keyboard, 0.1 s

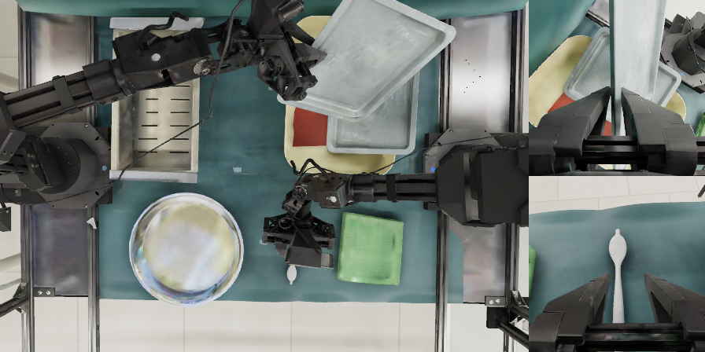R 54 783 -203, -10 58 -81, -99 -3 10, 33. L 81 563 187, 83 53 18, 39 -31 -87, 6. Camera 859, -1 100 -2, 100 1 0

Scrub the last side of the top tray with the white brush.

R> r1 L> x6
